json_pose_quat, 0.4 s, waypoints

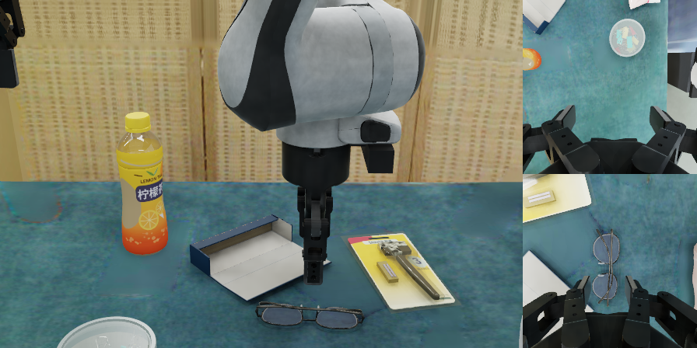R 450 -55 86, -1 -1 -100, -100 -5 1, 40. L 335 252 312, 1 0 -100, -100 2 -1, 85. Camera -167 -60 459, 91 10 -39, 11 -99 0
{"right": {"position": [0.450, -0.055, 0.086], "rotation": [0.006, 0.724, -0.689, 0.001], "gripper": 0.040}, "left": {"position": [0.335, 0.252, 0.312], "rotation": [0.003, -0.700, 0.714, -0.001], "gripper": 0.085}}

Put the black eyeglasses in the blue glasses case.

{"right": {"position": [0.446, -0.051, 0.087], "rotation": [0.002, 0.705, -0.709, -0.001]}}
